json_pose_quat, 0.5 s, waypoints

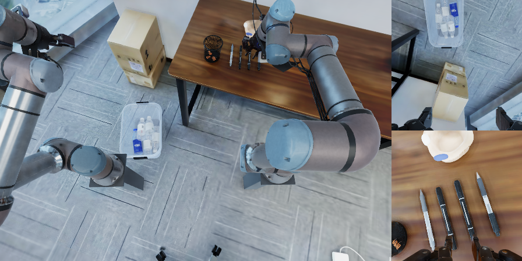R 477 -278 90, 23 9 -97, -42 -89 -18, 30. L 378 472 267, 49 0 -87, -1 100 -1, 87. Camera -201 -16 909, 35 0 -94, -1 -100 0
{"right": {"position": [0.477, -0.278, 0.090], "rotation": [0.071, -0.967, 0.223, -0.101], "gripper": 0.030}, "left": {"position": [0.378, 0.472, 0.267], "rotation": [0.252, -0.008, 0.968, -0.001], "gripper": 0.087}}

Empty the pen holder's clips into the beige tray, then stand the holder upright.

{"right": {"position": [0.499, -0.182, 0.129], "rotation": [0.201, -0.860, 0.417, 0.214]}, "left": {"gripper": 0.088}}
